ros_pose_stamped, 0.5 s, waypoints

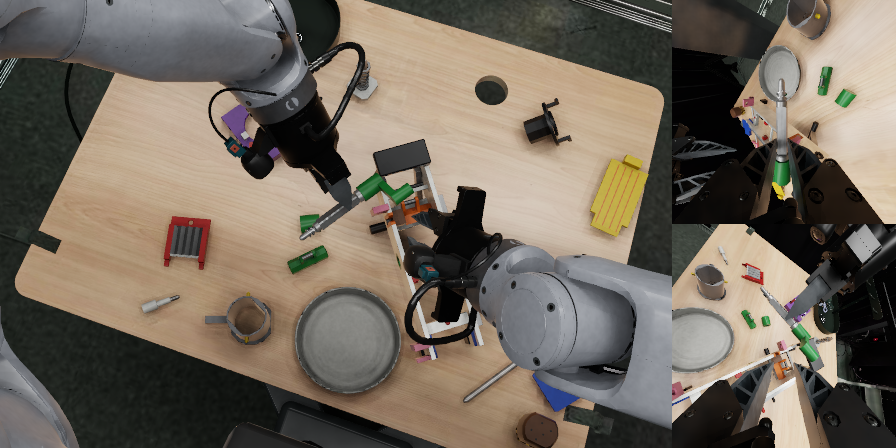R 328 9 188, 38 55 -74, 84 12 52, 23. L 349 96 159, -28 -56 -78, 51 60 -62, 12. Camera 93 23 937, 27 9 -96, 33 -95 0
right_pose: {position: {x: 0.3279, y: 0.0090, z: 0.1881}, orientation: {x: -0.556, y: -0.749, z: -0.360, w: 0.013}}
right_gripper: {position: 0.0230}
left_pose: {position: {x: 0.3494, y: 0.0962, z: 0.1594}, orientation: {x: -0.302, y: -0.894, z: 0.329, w: 0.047}}
left_gripper: {position: 0.0117}

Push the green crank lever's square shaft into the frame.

right_pose: {position: {x: 0.3396, y: -0.0148, z: 0.2046}, orientation: {x: -0.471, y: -0.800, z: -0.370, w: -0.009}}
right_gripper: {position: 0.0223}
left_pose: {position: {x: 0.3691, y: 0.0338, z: 0.1782}, orientation: {x: -0.319, y: -0.875, z: 0.360, w: 0.055}}
left_gripper: {position: 0.0000}
